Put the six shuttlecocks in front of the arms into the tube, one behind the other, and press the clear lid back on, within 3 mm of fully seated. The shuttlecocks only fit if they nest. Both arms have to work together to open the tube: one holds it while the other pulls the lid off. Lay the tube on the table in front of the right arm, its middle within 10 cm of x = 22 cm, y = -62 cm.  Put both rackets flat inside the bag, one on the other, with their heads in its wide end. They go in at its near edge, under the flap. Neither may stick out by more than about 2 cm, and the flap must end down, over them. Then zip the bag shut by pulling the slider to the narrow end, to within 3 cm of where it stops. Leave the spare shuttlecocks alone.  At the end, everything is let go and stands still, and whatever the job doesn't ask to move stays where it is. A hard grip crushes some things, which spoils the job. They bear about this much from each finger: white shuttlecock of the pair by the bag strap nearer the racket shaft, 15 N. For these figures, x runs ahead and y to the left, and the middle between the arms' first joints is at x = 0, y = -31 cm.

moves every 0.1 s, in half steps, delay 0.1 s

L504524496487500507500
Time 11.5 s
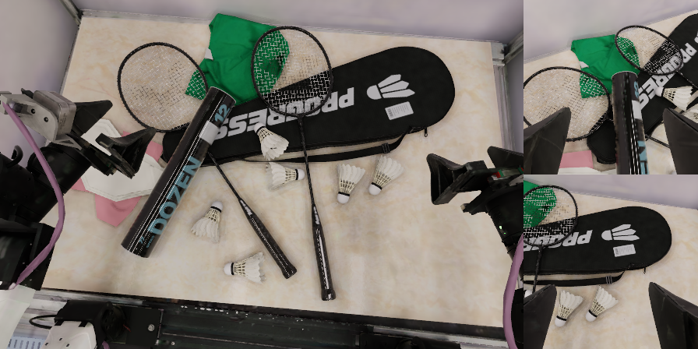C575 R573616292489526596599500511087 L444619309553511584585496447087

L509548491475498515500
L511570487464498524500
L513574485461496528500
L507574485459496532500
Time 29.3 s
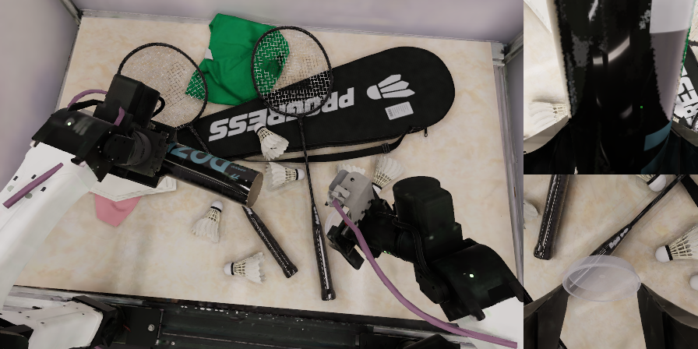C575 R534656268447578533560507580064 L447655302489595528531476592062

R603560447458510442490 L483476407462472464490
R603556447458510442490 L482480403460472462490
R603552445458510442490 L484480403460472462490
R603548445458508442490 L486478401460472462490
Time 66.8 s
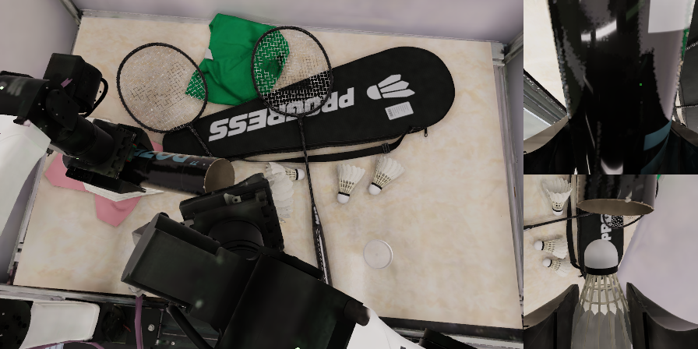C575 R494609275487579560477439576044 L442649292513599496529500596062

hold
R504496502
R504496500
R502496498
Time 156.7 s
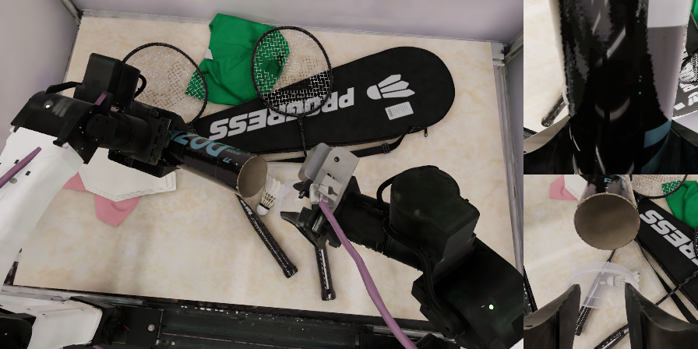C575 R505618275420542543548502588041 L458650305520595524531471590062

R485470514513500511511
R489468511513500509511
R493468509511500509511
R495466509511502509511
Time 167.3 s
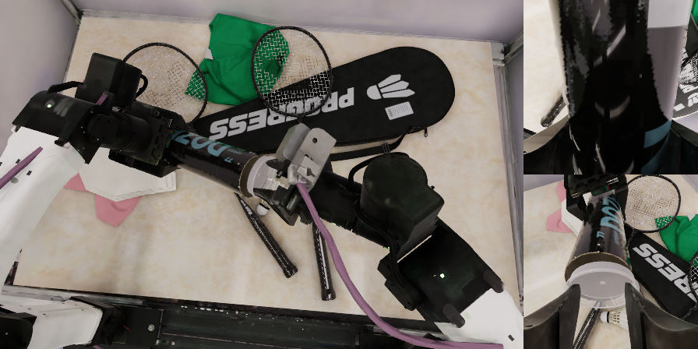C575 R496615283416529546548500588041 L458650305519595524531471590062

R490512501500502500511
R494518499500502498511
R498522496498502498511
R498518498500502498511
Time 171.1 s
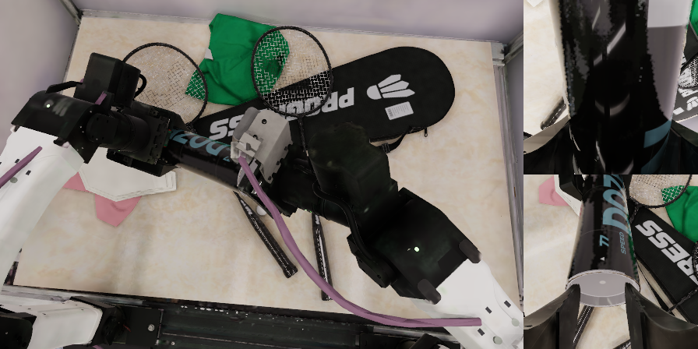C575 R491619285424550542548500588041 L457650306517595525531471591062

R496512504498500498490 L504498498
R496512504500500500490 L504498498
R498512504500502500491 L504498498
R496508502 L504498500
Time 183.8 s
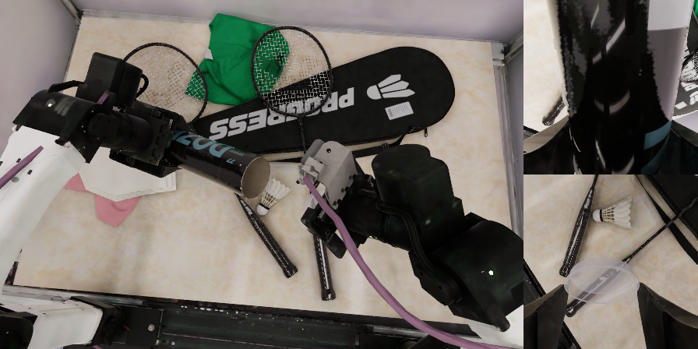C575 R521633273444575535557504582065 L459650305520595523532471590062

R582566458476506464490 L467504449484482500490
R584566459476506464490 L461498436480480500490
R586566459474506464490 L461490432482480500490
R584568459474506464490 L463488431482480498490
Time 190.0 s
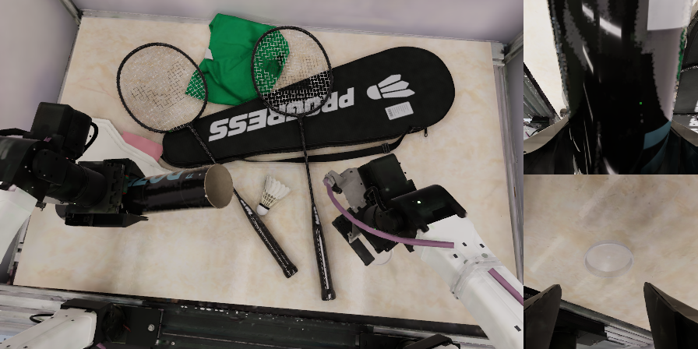C575 R554674264500600503581498559078 L441652279515599499502500600062

R409504531492564499500
R409504531492568499500
R408504529492568499500
R408506529492568499500
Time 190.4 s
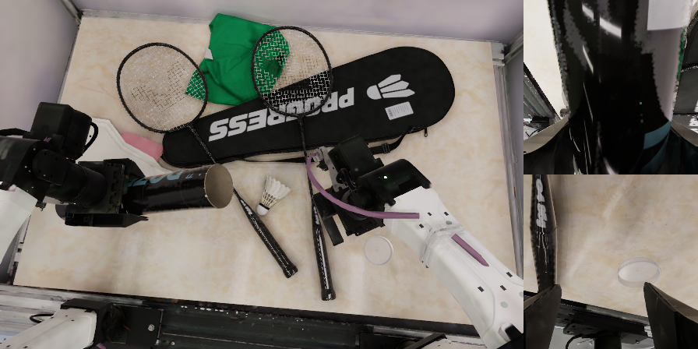C575 R542674270500600501593500536078 L441652279515599499502500600062

R408506527492568497500
R408506527490568497500
R408508527490568497500
R410508525490570497500
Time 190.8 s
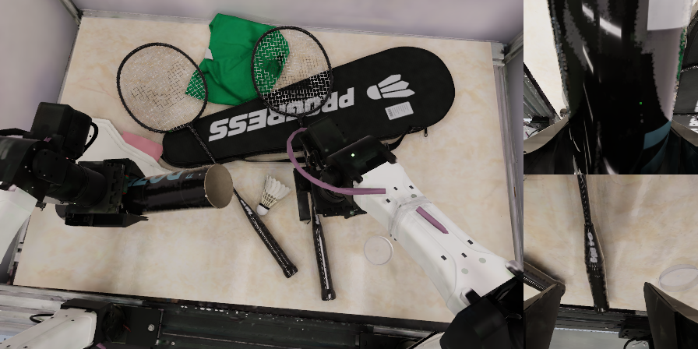C575 R528673277499600501600501508078 L441652279515599499502500600062

R410510525490568497500
R437510510489552495500
R442512508489548495500
R448514505489544495500
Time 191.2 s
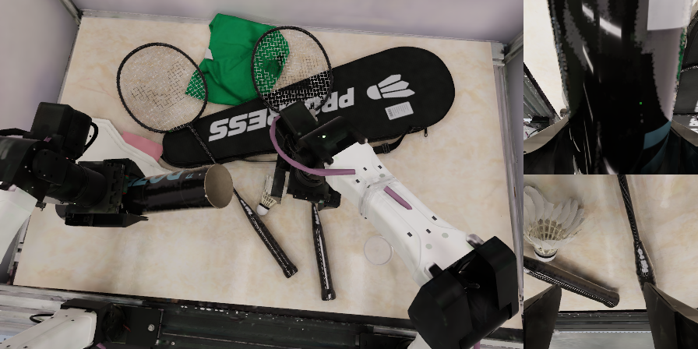C575 R516672283497600501598503481078 L441652279515599499502500600062

R447512509491542495500
R456516504491532495500
R464516500491528493500
R470516497491524493500
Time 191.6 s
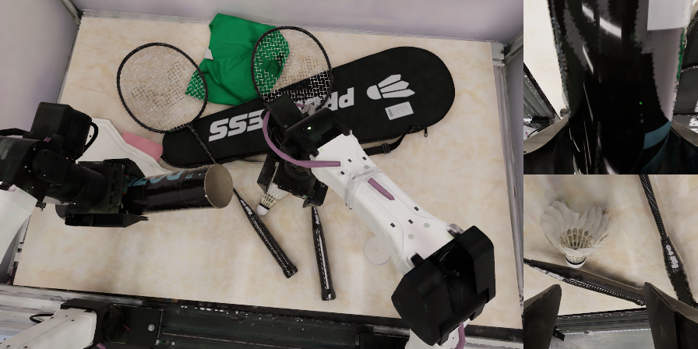C575 R510672287496600500593503464078 L441652279515599499502500600062

R470516499491522493500
R472518497491520495500
R475518494491518495500
R477518492491516493500
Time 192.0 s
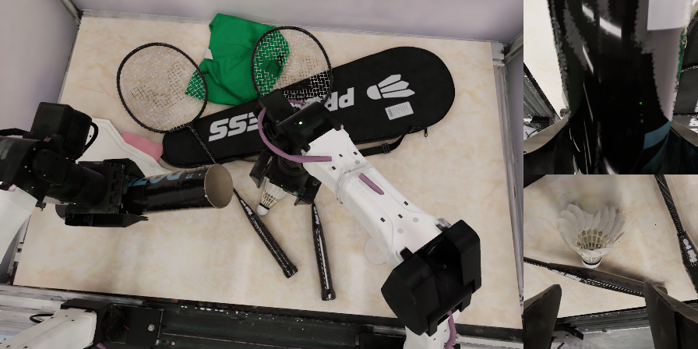C575 R506671289496600499590503456078 L441652279515599499502500600062

R475518492493516493500
R473518495493514495500
R481520490493512493500
R489520489493508493500
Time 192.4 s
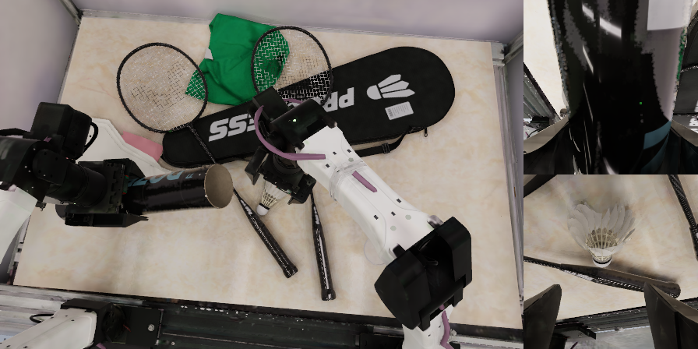C575 R503671290496600499587503450078 L441652279515599499502500600062

R493520489493506493500
R493520487493502495500
R493520489495502494500
R493520489495502494500
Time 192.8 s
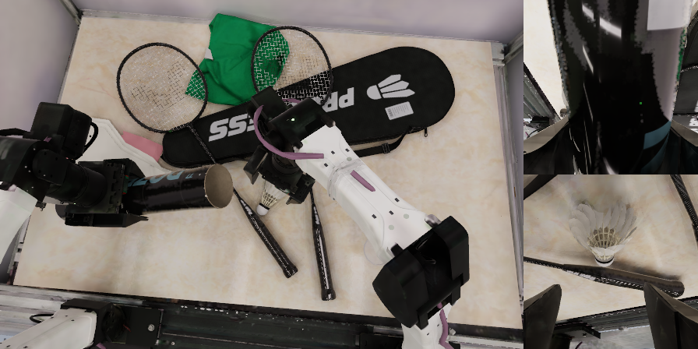C575 R503671290496600498585502448078 L441652279515599499502500600062

R493518489495502494500
R497514492
R502506498
R504498502
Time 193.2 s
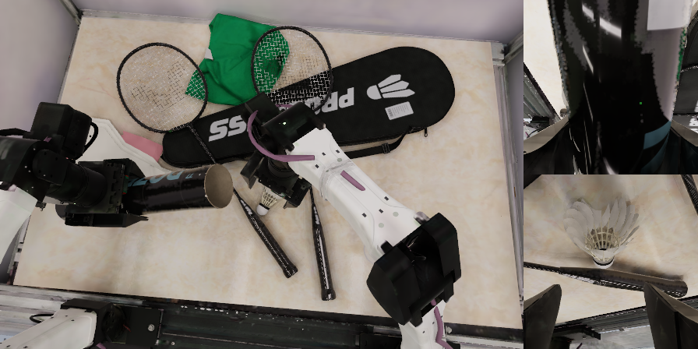C575 R502674288498600496585499448078 L441652279515599499502500600062

R504496504
R504496504
R504496504
R502496504
R502496504
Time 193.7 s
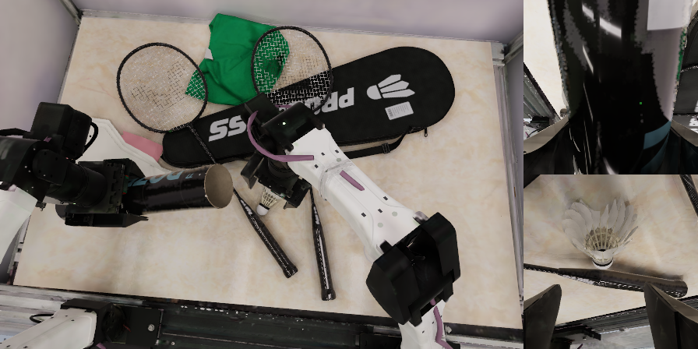C575 R502674288499600495585499447078 L441652279515599499502500600062

R502496504
R502496502
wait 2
R500522504500498500484
R499542508500498500484
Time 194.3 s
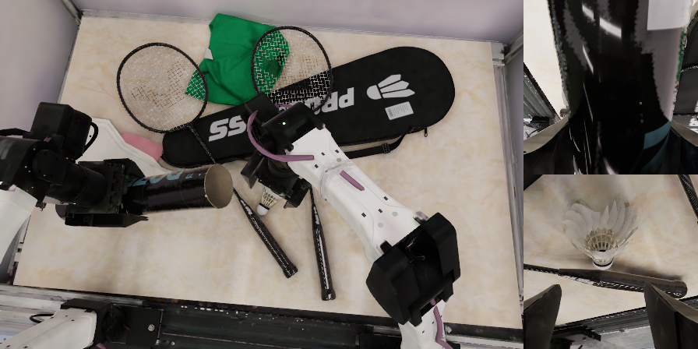C575 R502674288499600496585499447076 L441652279515599499502500600062

R499558508500496500488
R498570504
R500574502
R500566502
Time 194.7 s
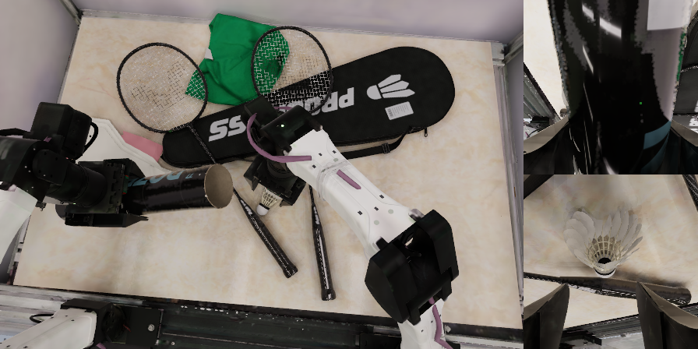C575 R502678288499600496585499447062 L441652279515599499502500600062

R500556502
R502548502
R502546500
R504546498
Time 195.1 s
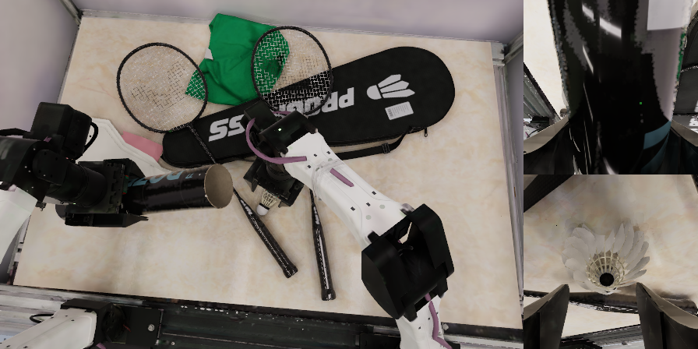C575 R501683289499600497585499447062 L441652279515599499502500600062

R504548498
R506546495
R506540495
R506534495
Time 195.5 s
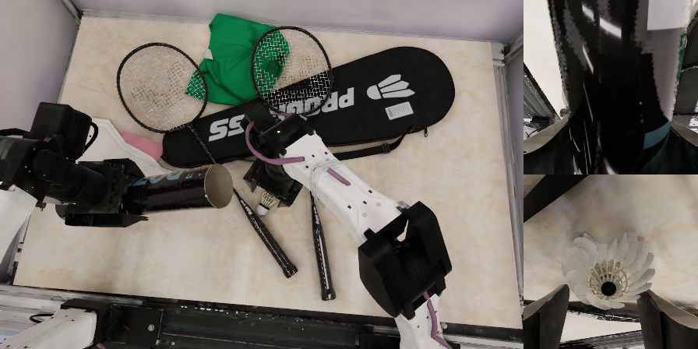C575 R501686289498600497585500447062 L441652279515599499502500600062

R506528495
R506528495
R506528495
R508528495
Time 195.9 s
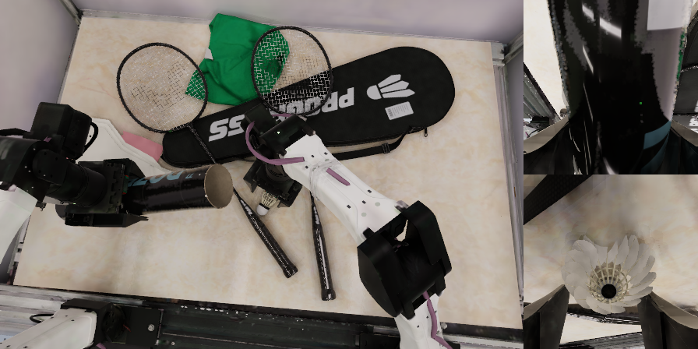C575 R501686289498600497585500447062 L441652279515599499502500600062

R508526495
R506516495
R502506500
hold
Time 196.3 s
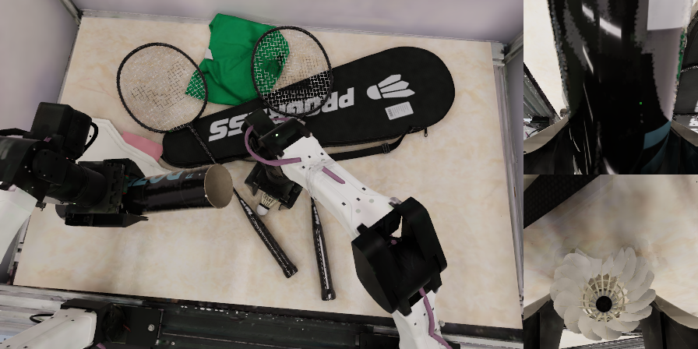C575 R501690288500600495586498449062 L441652279515599499502500600062

R500496502
R502496502
R502496500
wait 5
R498496500500500502495
R498496500500500502495
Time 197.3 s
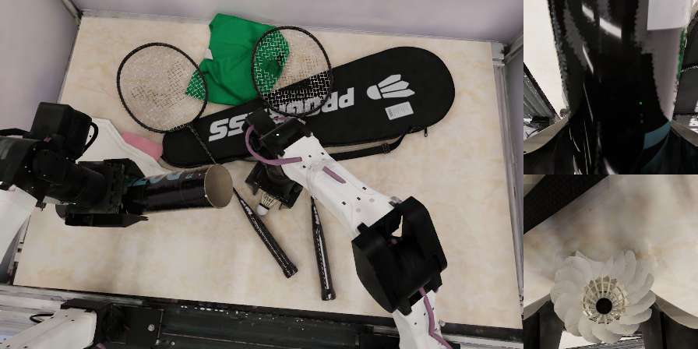C575 R502690289500600495586498449062 L441652279515599499502500600062

R498496500500500502492
R498496500500500502492
R498496500500500502492
R498496500500500502492
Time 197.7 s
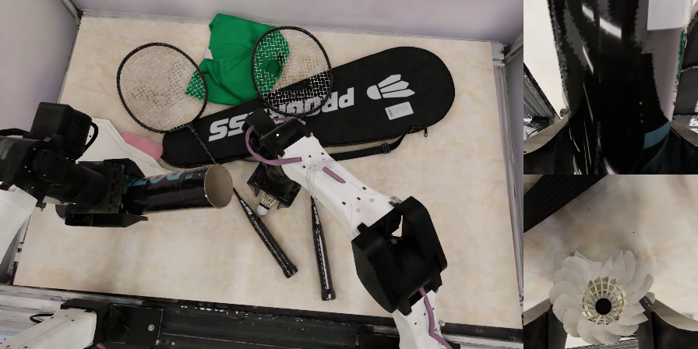C575 R502690288500600495586498449051 L441652279515599499502500600062

R498494500500500502492
R498494502500500502492
R498494502502500502492
R498494502502500502495
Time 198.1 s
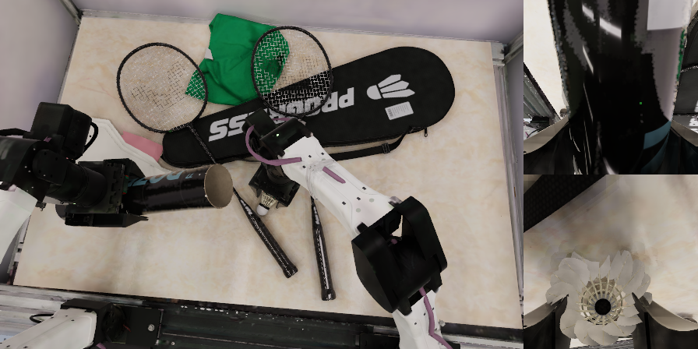C575 R502690288500600495586498449045 L441652279515599499502500600062

R498496502502500502495
R498494502500500502506
R498494502
R498494502
R498494502
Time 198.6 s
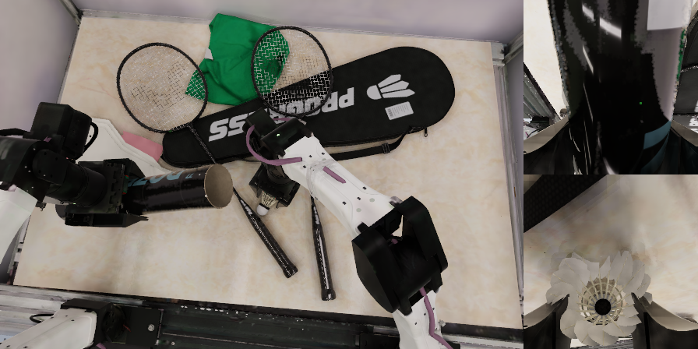C575 R502690288499600495586498449045 L441652279515599499502500600062

R498496502
R498496502
R496496502
R496496502
R498496502
R496496502
R496496502
R496496502
R496496502
R498454502
R500412502502500500500
R502374498512506501500
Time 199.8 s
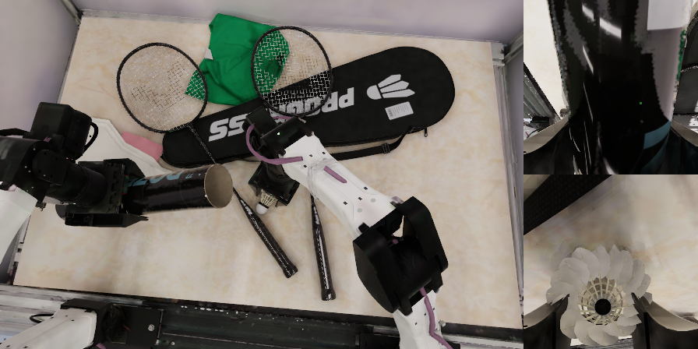C575 R501688289498600496586499449045 L441652279515599499502500600062

R507354487518510502500
R515366472526518501500
R519386470530524501500
R516410464532528499500
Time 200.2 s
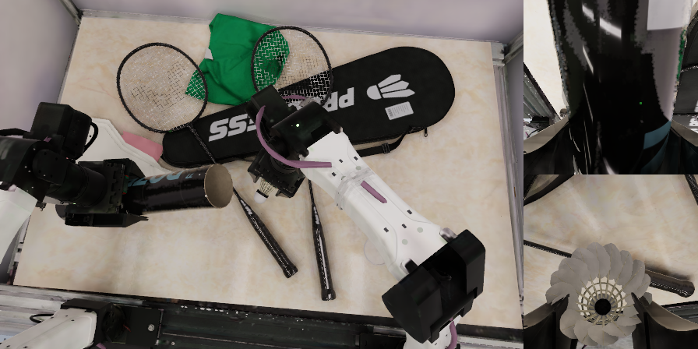C575 R501663290491599509584512446045 L441652279515599499502500600062

R509424473534528501500
R503428486540530502500
R503426494543532504500
R504422498545534506500
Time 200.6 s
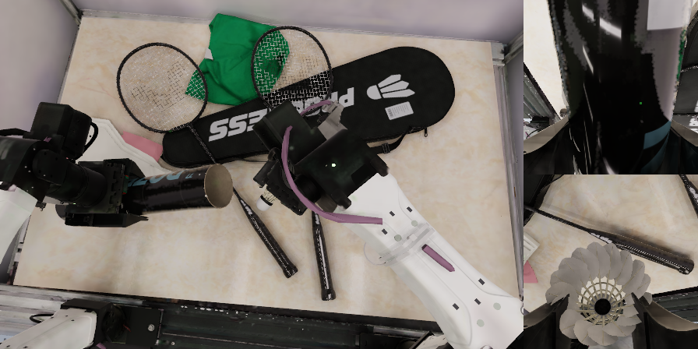C575 R503646284489596527577525442045 L441652279515599499502500600062

R502418502545536506500
R504418502547536505500
R504418504547536505500
R505416506547536505500
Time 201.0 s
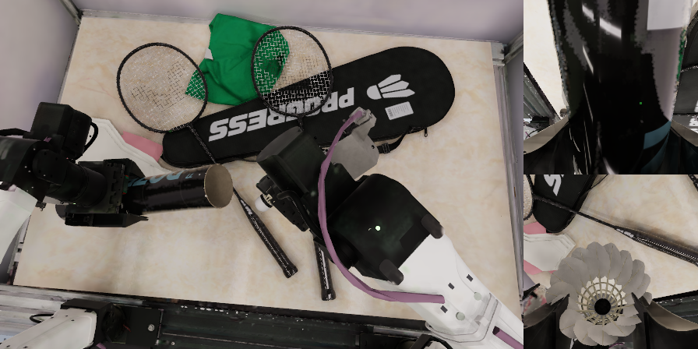C575 R504629281488586549568543441045 L441652279515599499502500600062

R507414507547538507500
R505412510547538507500
R501404510549538509500
R489434513541532506500
